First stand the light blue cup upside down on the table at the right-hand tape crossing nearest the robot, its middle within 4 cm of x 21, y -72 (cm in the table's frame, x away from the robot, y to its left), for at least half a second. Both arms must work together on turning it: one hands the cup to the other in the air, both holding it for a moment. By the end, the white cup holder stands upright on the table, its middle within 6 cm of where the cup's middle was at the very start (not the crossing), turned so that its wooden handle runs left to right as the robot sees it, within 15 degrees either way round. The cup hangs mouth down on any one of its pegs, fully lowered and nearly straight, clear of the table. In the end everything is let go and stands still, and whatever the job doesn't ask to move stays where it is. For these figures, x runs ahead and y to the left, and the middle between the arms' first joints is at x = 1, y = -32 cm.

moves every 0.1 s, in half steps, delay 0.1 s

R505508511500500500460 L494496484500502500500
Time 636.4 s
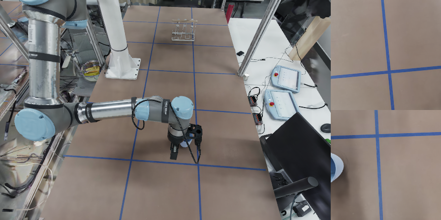C554 R512691331494600492490492401087 L563685730514599503484505401087

R510516524501500498460 L487492469501506503500
R525540556504498498460 L467478424499514504500
R538562586506498495490 L450468386500520507500
R547586609509496494470 L432458347500528510500
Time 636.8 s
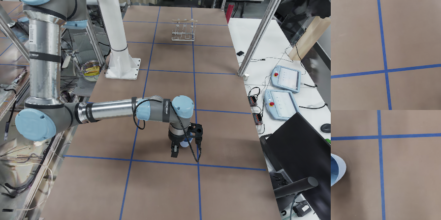C554 R515695337495600493490493401053 L560683722512599502479505402087

R554604624510496492484 L421450321500532510500
R550614619510496492500 L413446305499536512500
R545618608510496492500 L408442297499536512500
R536600585509496494500 L406442293499538512500
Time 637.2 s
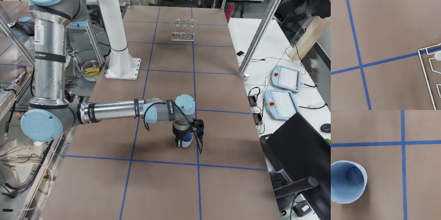C554 R520706349498600497492497400043 L551678703509600501467504406087

R527582564508496496500 L407442292501538513500
R515554542507498497500 L410442295499538512500
R509532526 L412444302499536512500
R505518513 L426452338500530510500
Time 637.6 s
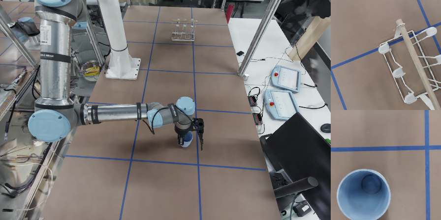C554 R523715356500600500493500400043 L541671678504600500453502412087

R504508508 L441462370500524507500
R502504504 L459474414501516506500
R502502504 L476484447501510503500
L488492472
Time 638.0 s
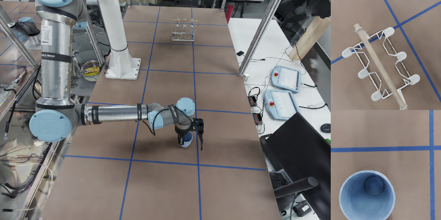C554 R523716356500600500493500400043 L534666663500600500445500417087

L493496486
L497498493
L498498496
hold
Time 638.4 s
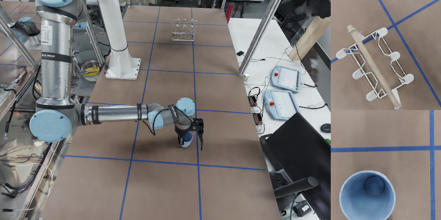C554 R524716357500600501493501400043 L533666662500600500444500417087

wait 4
R511504498 L498502482497502498500
R523508499 L496504466493504495500
R540524498 L490512418488510489500
R554538496 L481518378480516484500
R550560498 L475524338474522478500
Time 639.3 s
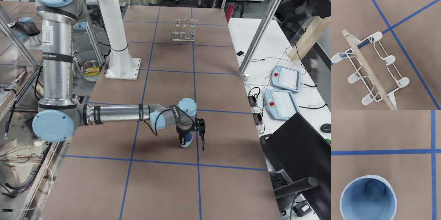C554 R527718357500600501493501400043 L533667655503600497442499419087

R543576498 L471528308470526473500
R530568499 L468530292467528470500
R518558498 L466530281465530469500
R511540498 L465530275463530470500
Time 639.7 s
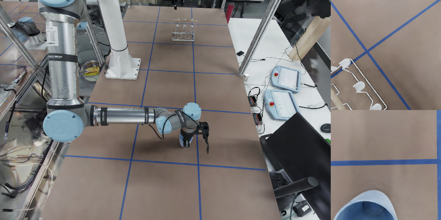C554 R532726357500600501493501400043 L530670632514598484432497426087

R507528497 L463530274463530470500
R504516498497500501460 L462530271463530470500
R503508499497500501460 L464532272463530470500
R501502498498500499460 L464532272464530468500
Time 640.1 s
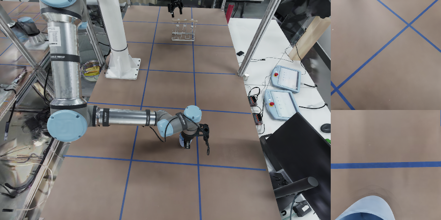C554 R533729356500600500493500400043 L525674605523592467423497436087

L464530272464530468500
R500498500500500500470 L464530272464530468500
R500498500500500500485 L463530274464530468500
R498488499500500500494 L463530274465530469500
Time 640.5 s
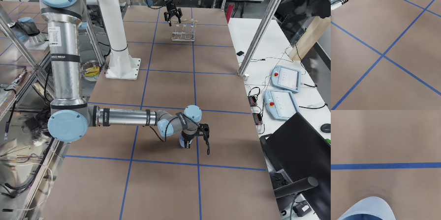C554 R533729357500600500493500400006 L521678577529582451415499448087

R498478499500500500494 L463532274465530469500
R499448502500500500494 L463532274465530469500
R498422503 L463532274465530469500
R495400518 L463532274464530468500
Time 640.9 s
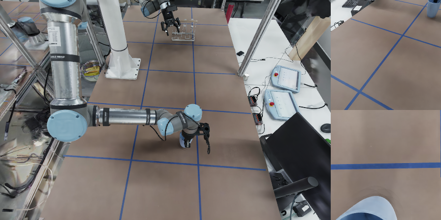C554 R533725357500600500493500400004 L517681550532569435409504459087

R494384530 L463532274464530468500
R494398534 L463530281465530469500
R492414533 L464530287467528470500
R493442524 L471524326473524476500
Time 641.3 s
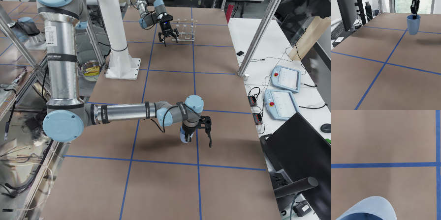C554 R533713361500600500493500400004 L513685523531554422405511470087

R494464515 L477520361479518481500
R495480507 L484514409486512488500
R496490502 L490508447491508492500
R498496499 L495506472495504497500
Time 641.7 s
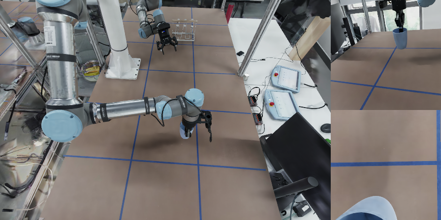C554 R532708363500600500493500400004 L510687507529545416404516476087

L499504487
L499504494
R499502497
R499504497
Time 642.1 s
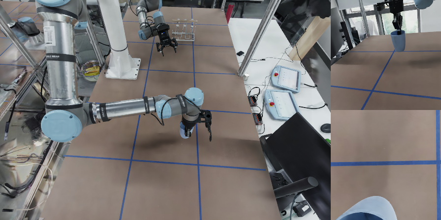C554 R532708363500600500493500400004 L510687505528544415404516476087

R501504498
R501504498
hold
hold
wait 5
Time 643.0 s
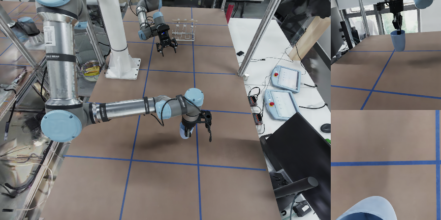C554 R532708362500600500493500400004 L510688505528544415404516476087

R498498513
R498496525503500499495
R491488559507500500495
R487482590513500499495
R480476629518500498495
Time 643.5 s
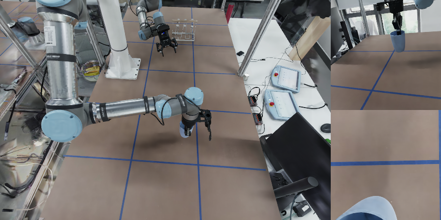C554 R531707369500600503493503400004 L510688505528544415404516476087

R474472659523500499495
R469468680527500499495
R466466695527500499495
R465464701530500499495
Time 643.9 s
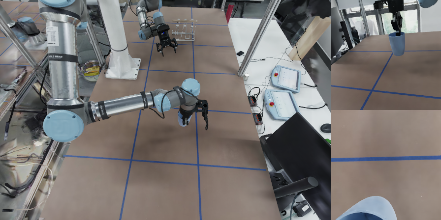C554 R528704389501599513493513401004 L510688505528544415404516476087

R464464705530500499495
R464464705530500499495
R465464708530500499495
R466462709530500499495
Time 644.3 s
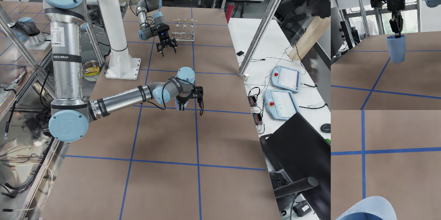C554 R525701411502597524493524403004 L510688505528544415404516476087

R466462709530500499495
R466460709530500499495
R465460708530500499495
R465460708531500497495
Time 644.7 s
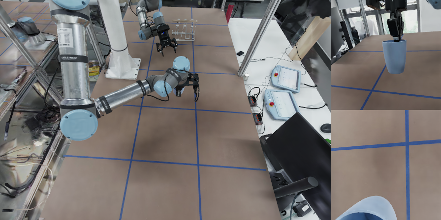C554 R521696436502593536493536407004 L510688505528544415404516476087

R466460707531500497495
R469464692528500498495
R470466678526498498495
R476472641520498499495
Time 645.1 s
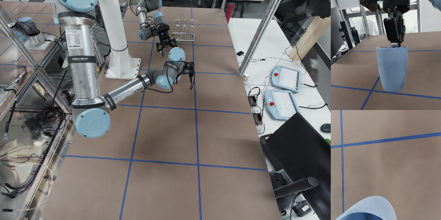C554 R517692460503588547493547412004 L510688505528544415404516476087

R482478609516500499495
R487484569510500500495
R492490540506500499495
R495494521
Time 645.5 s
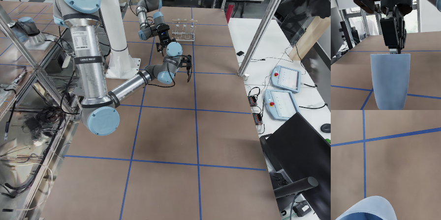C554 R515690472503585552494552415004 L510688505528544415404516476087

R498496511
R498496506
R501496503
hold
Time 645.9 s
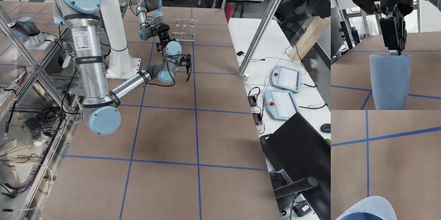C554 R515690473504585552494552415004 L510688505528544415404516476087

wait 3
L503498488
L508496474
L516496441
L525498410
L532506393
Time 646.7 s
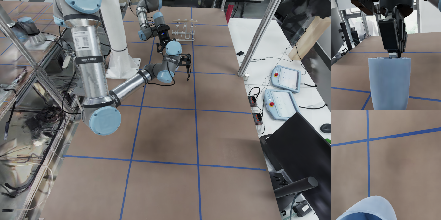C554 R515690473504585552494552415004 L511687499528544415404516477087

L534514383
L534526390
L534532397
L527530422
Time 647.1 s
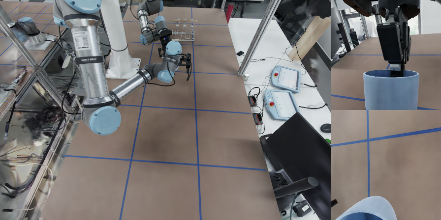C554 R515689473504585552494552415004 L515689487528544415404516476087

L521526441
L514518461
L510512475
L507508486500500500460
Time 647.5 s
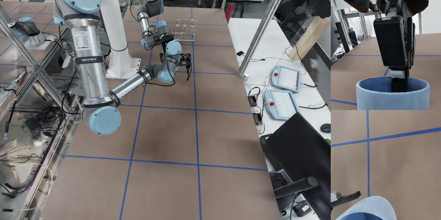C554 R515689473504585552494552415004 L517692480528544415404516477087

L505504493500500500460
L504502498500500500460
hold
L502502501500500500460
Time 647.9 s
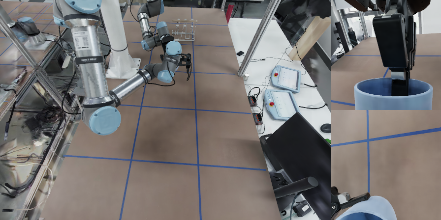C554 R515689473504585552494552415004 L517692479528544415404516477073

L502500501500500500460
R500500500500500500539 L502500501500500500460
R498498499500500500539
R497486493500500500539
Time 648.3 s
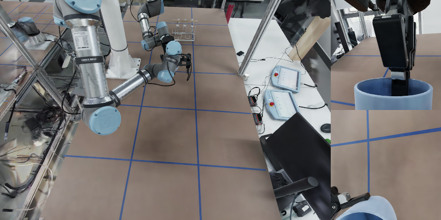C554 R515689473504585552494552415004 L517692479528544415404516477073

R499476487500500500539
R498446472500502500527
R498420457501502503513
R495408461499516509540 L500502500497496508490
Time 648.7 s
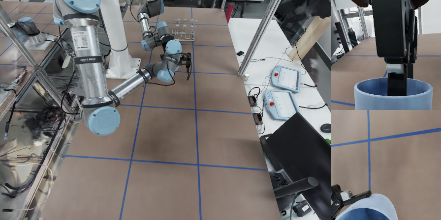C554 R515685471504585552494553415043 L517692479528544415404516477073

R493404468499528516540 L500502500494490515490
R492416490498548528540 L500502500487478540490
R490430508500564536540 L500502500480468561490
R490442525498576542530 L498502499471454589490
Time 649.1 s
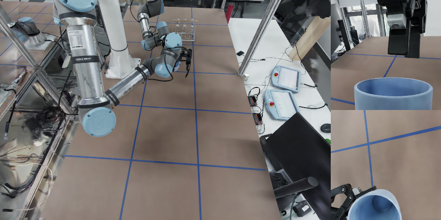C554 R514675468504586551478551417071 L518692479528544415404505471073

R489448534497582547516 L497502501463444611490
R490452539498586549500 L497502501458436626490
R489454541497588551500 L497502501456430635490
R489458541498586549500 L497502501453428640490
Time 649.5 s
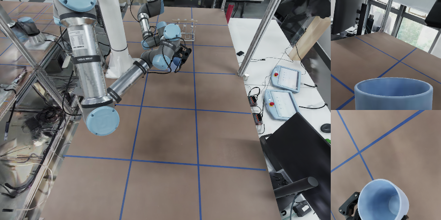C554 R513669472504587549442542430087 L518692479528544415423458453073

R489458541498584549500 L497502501454428643490
R491466535497570539500 L496502499454426643490
R492472529497556532500 L496502499452426644490
R495482518498536521500 L496502499452426644490
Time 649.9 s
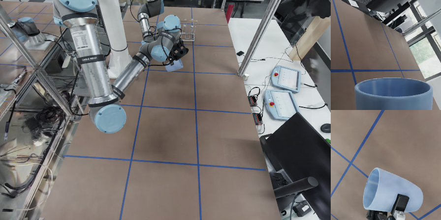C554 R512664477503588547416528454087 L518692479528544415478417450073

R497488512499522512500 L496502499452426644490
R498494506500512507500 L497502501451426643490
R499496504501506503500 L497502501452426642490
R499498502 L497502501452426642490
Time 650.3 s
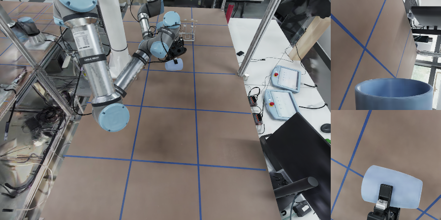C554 R511663478503588547411523462087 L518692479529544415544415471073

L496502499454428643490
L496502499456432632490
L496502499460438623490
L497502501468450597490
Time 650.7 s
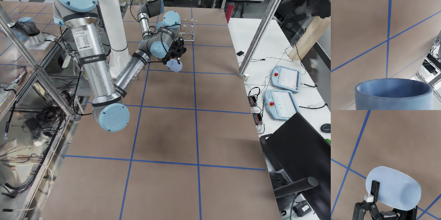C554 R511663478503588547410523462087 L518692479529544415588452505073

L497502501475462575490
L497500501483476549490
L497500501490486529490
L497500501494492515490
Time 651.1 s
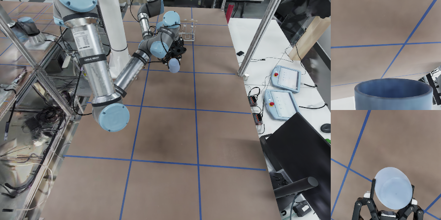C554 R511663478503588547410523462087 L517692479528544415596481522073

L500500500498496506490
hold
hold
hold
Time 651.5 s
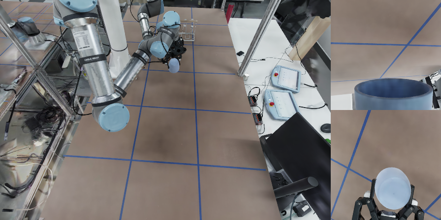C554 R511663478503588547410523462087 L518692479529544415596484524073

hold
R504510498
R508520496
R517548492
R525572488
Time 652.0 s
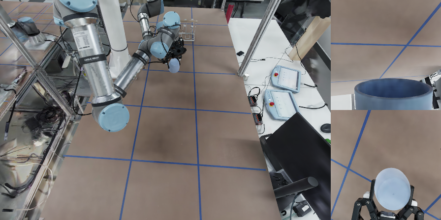C554 R512664478503588547410523462087 L518692479529544415596484524073

R528592495
R526602501
R521598512
R514592522
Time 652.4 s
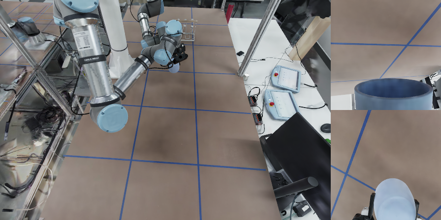C554 R515675478503588547410523462087 L517692479529544415596484524073

R508570520
R505550518
R503534514
R502522511
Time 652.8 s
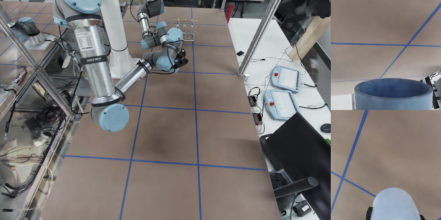C554 R516683480503588547410523462087 L517692479529544415596484524073

R502512508500500500460
R501504506500500500460
R501502503500500500460
hold
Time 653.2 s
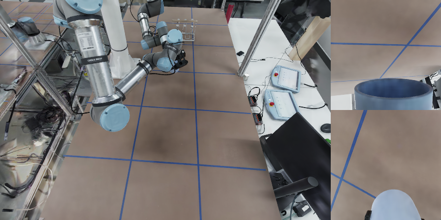C554 R516684480503588547410523462073 L517692479529544415596484524073

R502500501500500500460
R502500501500500500460
R502500501500500500460
R502500501500500500460 L499500502500500500514
